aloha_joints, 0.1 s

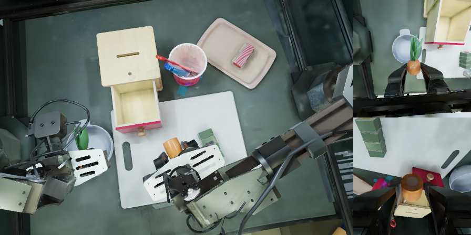R joints 21 25 -17 -25 86 -82, -83 -5 151, 40 9 -91, -29 96 -3, 36. L joints -25 -8 30 16 72 -126, -70 195 123, 26 -4 -96, 9 -99 7, 35. Camera -124 -1 705, 20 -4 -98, -17 -99 0
[-0.436, -0.141, 0.530, 0.272, 1.261, -2.200, 0.55, 0.369, 0.435, -0.298, -0.429, 1.505, -1.430, 0.58]

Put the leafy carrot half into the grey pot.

[-0.457, -0.151, 0.622, 0.296, 1.200, -2.243, 0.00, 0.287, 0.450, -0.384, -0.392, 1.528, -1.484, 0.00]
